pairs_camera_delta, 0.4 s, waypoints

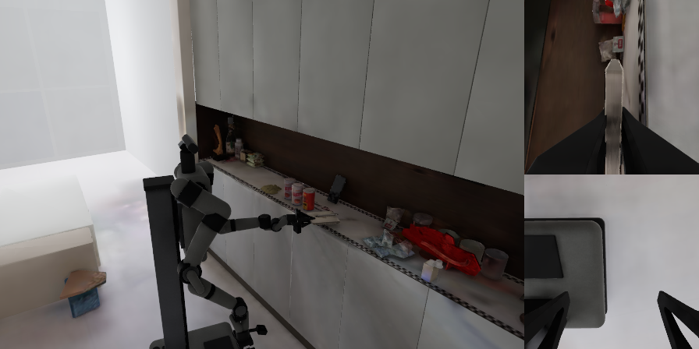R -78 797 1544, 7 93 36, 35 32 -88, 89. L 258 230 1743, 100 0 2, -1 94 33, 12. Base. Camera 849, 0 -94 -34

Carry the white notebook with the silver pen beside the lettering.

R: position x=+0 y=+0 z=+0 rotation rx=+0.0 ry=-0.1 rz=+0.0 | L: position x=+4 y=+8 z=+10 rotation rx=+0.4 ry=-0.1 rz=-0.2 grip=-12 | base forward=+0 left=+0 turn_left=+0.0
